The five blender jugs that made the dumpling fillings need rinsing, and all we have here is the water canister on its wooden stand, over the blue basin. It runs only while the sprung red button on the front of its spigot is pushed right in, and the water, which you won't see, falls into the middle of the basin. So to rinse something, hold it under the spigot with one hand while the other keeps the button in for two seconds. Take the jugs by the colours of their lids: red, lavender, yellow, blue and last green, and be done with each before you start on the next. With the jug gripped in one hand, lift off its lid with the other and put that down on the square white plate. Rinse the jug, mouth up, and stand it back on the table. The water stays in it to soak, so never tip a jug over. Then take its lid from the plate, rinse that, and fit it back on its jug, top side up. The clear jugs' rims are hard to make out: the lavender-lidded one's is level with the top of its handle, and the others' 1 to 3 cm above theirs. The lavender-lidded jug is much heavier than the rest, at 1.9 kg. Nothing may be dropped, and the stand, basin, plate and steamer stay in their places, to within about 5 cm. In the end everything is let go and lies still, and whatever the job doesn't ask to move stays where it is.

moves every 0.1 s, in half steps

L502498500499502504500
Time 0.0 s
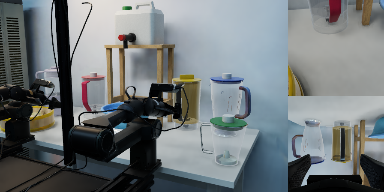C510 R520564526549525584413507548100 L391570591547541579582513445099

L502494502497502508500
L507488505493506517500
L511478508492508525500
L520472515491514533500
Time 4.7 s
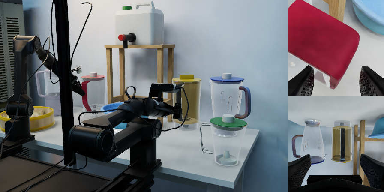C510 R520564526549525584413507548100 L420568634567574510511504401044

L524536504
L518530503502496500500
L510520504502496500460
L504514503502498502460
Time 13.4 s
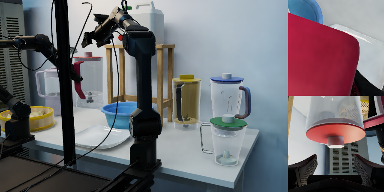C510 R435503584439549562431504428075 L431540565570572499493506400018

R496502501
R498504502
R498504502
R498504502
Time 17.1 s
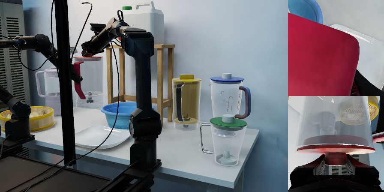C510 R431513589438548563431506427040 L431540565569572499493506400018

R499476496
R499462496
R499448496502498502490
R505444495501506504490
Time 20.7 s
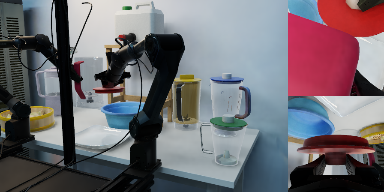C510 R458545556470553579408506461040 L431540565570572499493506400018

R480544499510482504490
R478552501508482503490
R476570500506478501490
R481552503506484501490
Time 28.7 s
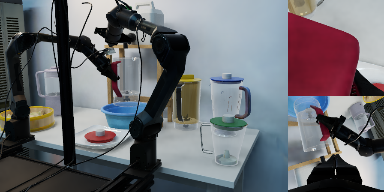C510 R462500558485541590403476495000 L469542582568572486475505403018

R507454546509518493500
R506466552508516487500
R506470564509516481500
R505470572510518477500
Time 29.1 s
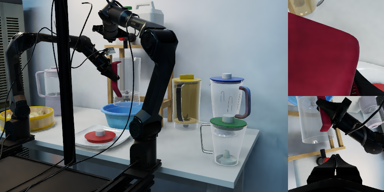C510 R461497567495540592401484502000 L469542582568572486475505403018

R508476578508516473500
R510480580509516469500
R511482569508512473500
R517484561507508481500
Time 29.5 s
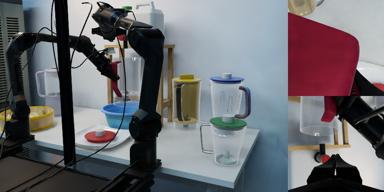C510 R462497582509537593400502509000 L469542582568572486475505403018

R525484559506506487500
R528482555507504493500
R523482548506500499500
R513482530506498503500
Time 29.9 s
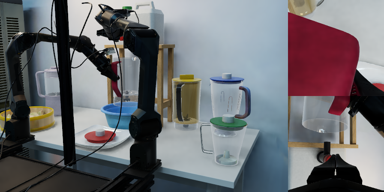C510 R467497591514535592401507513000 L469542582568572486475505403018

R510484526506496503500
R508482524506496503500
R506484523506498503500
R505484519506498503500
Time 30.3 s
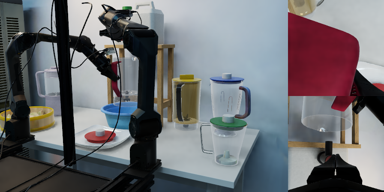C510 R469497595514535593401507512000 L469542582568572486475505403018

R504484515506498503500
R504482513506498503500
R504482513505498505500
R507482517506498503500
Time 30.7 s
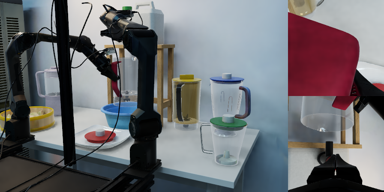C510 R470497596514535593401507512000 L469542582568572486475505403018

R505482517506498503500
R504482513506498503500
R503482509506498503500
R503482509506500501500
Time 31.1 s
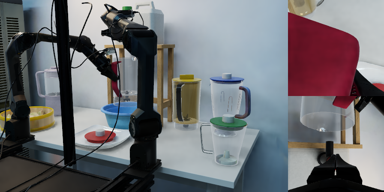C510 R470497597513536592401506511000 L469542582568572486475505403018

R503482507506500501500
R503484507506500501500
R503486505
R504486503
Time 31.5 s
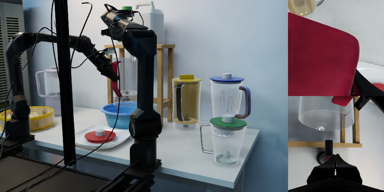C510 R470496598512535593401506511000 L469542582568572486475505403018

R504490503
R504490503
R504492501
R504494501
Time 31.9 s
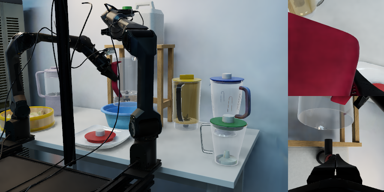C510 R470496598512535593401505511000 L469542582568572486475505403018

R504496501
R504496501
R504496501
R504496501
R504498501
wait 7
R508500501
R510502504502502500500
R510502504
R510502504
R510502502
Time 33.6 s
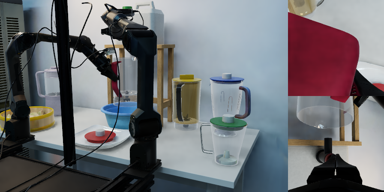C510 R470495598512533594401505510000 L469542582568572486475505403018

R508504501
R508504501
R508504499
R508504499
R508504499
R508504499
R508504499
R508504499
R508504499
R508504499
R510504502
R510504504
R510504504
R510504504
R510504502
R510504502
R510504502
R510504502
R510504502
R510504502
R510504502
R510504502
R510504502
R510504502
R510506502
R510504502
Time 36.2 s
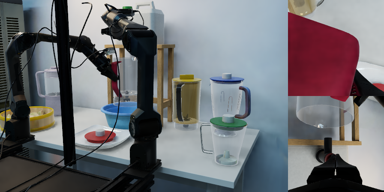C510 R470495598511533594401505510000 L469542582568572486475505403018

R510504502
R510504502
R510504502
R510504502
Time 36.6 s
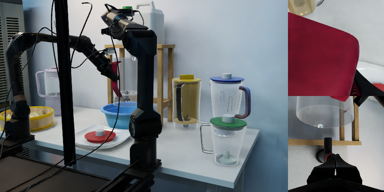C510 R470495598511533594401505510000 L469542582568572486475505403018

R510504502
R510504502
R510504502
R510504502
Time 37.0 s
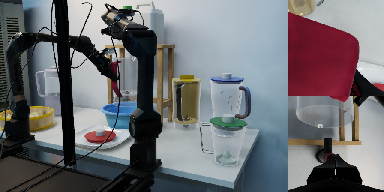C510 R470495598511533594401505510000 L469542582568572486475505403018

R510504502
R510504502
R510504502
R510504502
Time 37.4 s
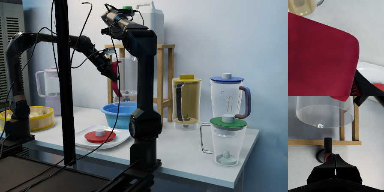C510 R470495598511533594401505510000 L469542582568572486475505403018

R510504502
R510504502
R510504502
R510504502
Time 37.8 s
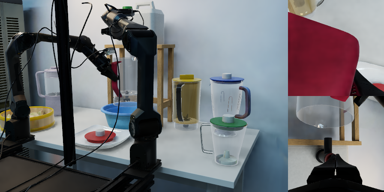C510 R470495598511533594401505510000 L469542582568572486475505403018

R510504502
R510504502
R510504502
R507504495
R504504490
R494506477
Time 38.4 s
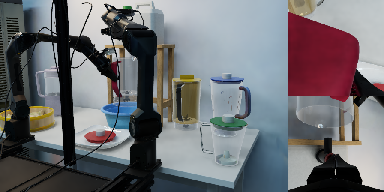C510 R470495598512533594401505510000 L469542582568572486475505403018

R488506464
R483506453 L487498504500498500490
R478510446 L476496508500494500490
R479512450493502503500 L449494514500488500490
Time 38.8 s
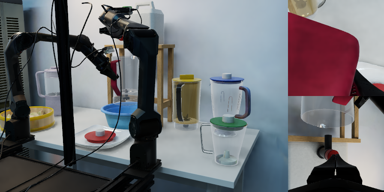C510 R469493594513529595401506512000 L467540582569571488476506403018

R481518456491502505500 L428498523500480502490
R481522467489500504500 L443504517500484502490
R486524473489500502500 L440508519497480504490
R489522478489500502500 L429512525495474503490
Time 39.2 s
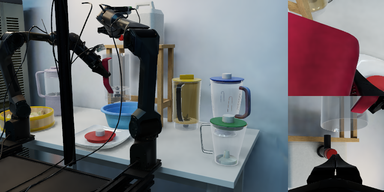C510 R468493592514529595401506513000 L457538585571570495486508401018

R489522478489500502500 L423514528495470505490
R489522480491498503500 L421518538495464505490
R489520480491498503500 L422520544495460503490
R490518484491498503500 L440520537495466503490
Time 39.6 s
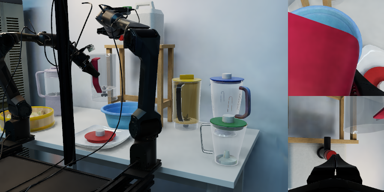C510 R467494590514531594401506513000 L445538590571570508505506400018

R494512489493500503500 L448524548497464504490
R495508493 L452528563497462504490
R498504498 L461528557497468504490
L471534566497470504490
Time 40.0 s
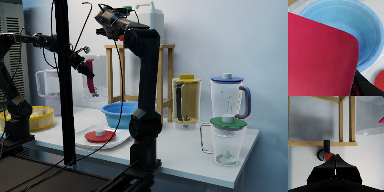C510 R466495589514533593401506512000 L438540599568570520522506403018

L480540574498472502490
L483546584498470502490
L488542565495478503490
L494546564495482503490
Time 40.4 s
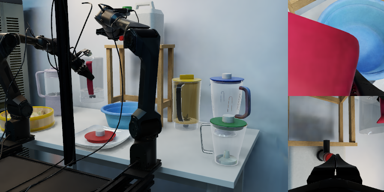C510 R466496589514533593401506512000 L435544610565570529535507407018

L501550569495484503490
L506556580497482504490
L502542563498484502490
L506540564500486502490
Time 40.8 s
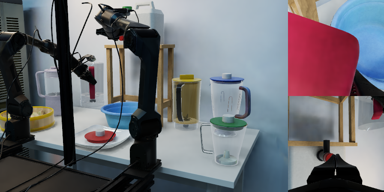C510 R466496589514533593401506512000 L436551619562571533542506409018

L509542568500486500490
L514550579500484500490
L507542560500488502490
L506544554500488502490
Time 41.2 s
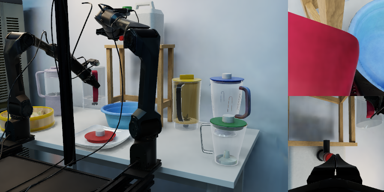C510 R466496589514533593401506512000 L439557629560571537548505413018

L506546550500490502490
L508548550500490502490
L506542539500492502490
L501538522
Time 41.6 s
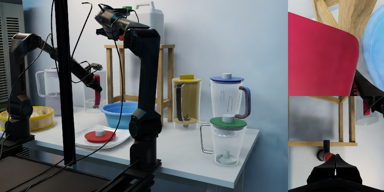C510 R466496589514533593401506512000 L440563635558571540552506415018

L498536512
L497538504
L496542499
L495542495493500505490
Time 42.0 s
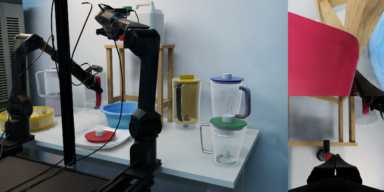C510 R466496589514533593401506512000 L441565637558569542553507416018

L493540495493500505490
L493540495493500505490
L493540493495500503490
L493536493495502503490
